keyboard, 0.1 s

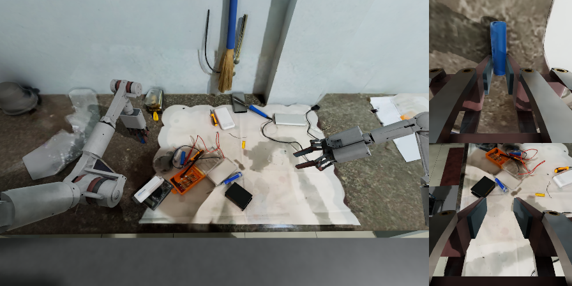R 286 603 332, -70 71 5, 7 0 100, 38. L -334 790 545, 0 100 -1, 99 0 -12, 16. Base. Head 0 56. Camera 806, 0 83 55, 100 0 0

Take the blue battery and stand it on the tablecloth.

L> r2 s1 x16
